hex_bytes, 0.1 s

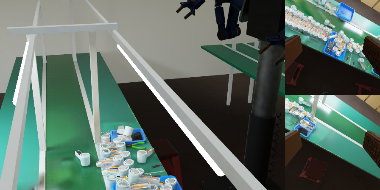R 252 358 2342, -74 64 -23, -55 -36 75, 75. L 494 375 1345, -75 62 -21, -50 -33 80, 75. Base. Camera 1104, 0 37 93, 100 0 0

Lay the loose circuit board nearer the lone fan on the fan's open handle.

76C7F087F7DB7ED7AE01A7F17DC8718048477F5014800800800
